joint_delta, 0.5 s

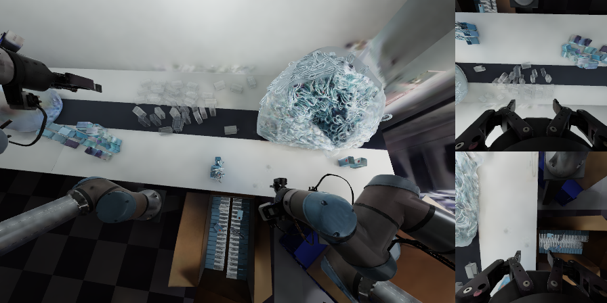R joints 141 -115 135 -119 -91 -39, 106 -139 834, 11 12 -99, -99 0 -11, 66. L joints 73 -125 111 -103 -82 -16, 379 534 1087, 48 -1 -88, -1 100 -2, 88. Camera 82 12 1432, 31 8 -95, 10 -99 -5

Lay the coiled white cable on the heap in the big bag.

R503465531498506506501
